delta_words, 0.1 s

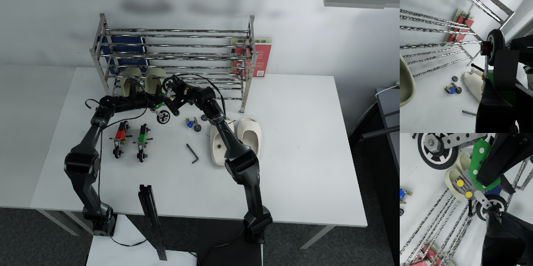R -118 1018 814, -55 52 66, -48 -84 27, 15. L -172 1062 795, 84 35 42, 55 -52 -66, 23. Camera 1351, -1 86 51, 100 1 0

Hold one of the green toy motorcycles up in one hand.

R left 3 down 1 tipaway 0 close 15 L right 0 tipaway 0 close 23
